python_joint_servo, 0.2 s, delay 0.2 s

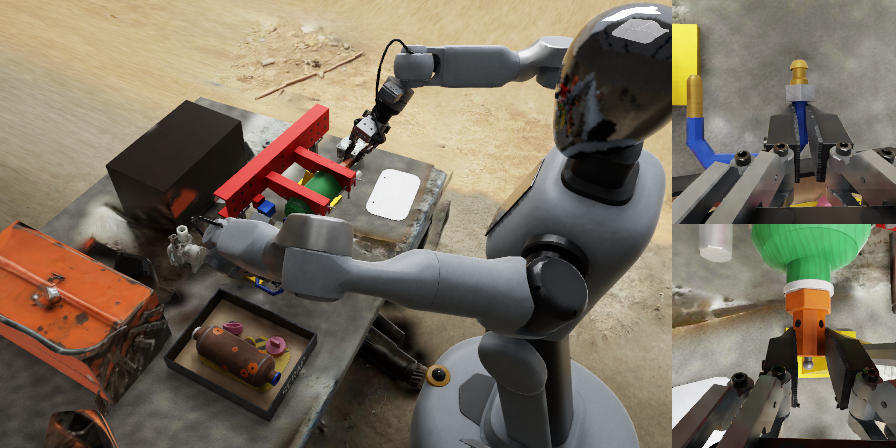R joints 5 27 -37 99 19 -25 -58, 537 -174 206, 32 48 -82, 94 -7 33, 20. L joints 132 62 -60 -74 -69 -3 52, 518 170 95, -11 -40 -91, -99 6 9, 10. Camera 40 778 1189, 32 -58 -75, -87 -49 1
right.servo_j([0.080, 0.479, -0.638, 1.734, 0.332, -0.442, -1.004])
right.gripper.move(0.020)
left.servo_j([2.300, 1.074, -1.054, -1.296, -1.206, -0.047, 0.911])
left.gripper.move(0.010)

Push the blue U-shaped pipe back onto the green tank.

right.gripper.move(0.000)
left.servo_j([2.197, 1.053, -1.164, -1.257, -1.218, -0.007, 1.018])
left.gripper.move(0.000)
